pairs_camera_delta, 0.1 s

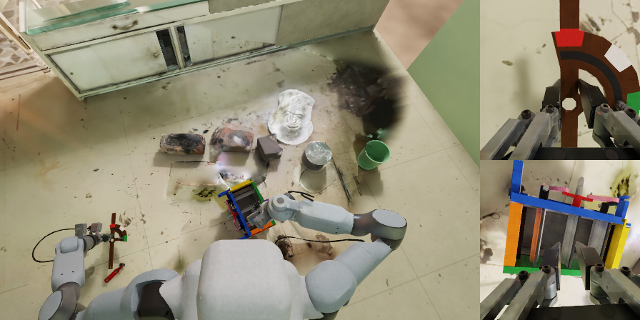R 66 249 1248, -28 24 93, -61 -80 2, 19. L -670 391 1379, 9 10 99, 99 -14 -8, 20. Camera 1509, 2 -41 -91

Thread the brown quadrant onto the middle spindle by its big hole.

R: position x=+0 y=+0 z=+0 rotation rx=+0.0 ry=+0.1 rz=+0.0 grip=+1 | L: position x=+37 y=-9 z=+0 rotation rx=+2.3 ry=+4.4 rz=-1.9 grip=-15
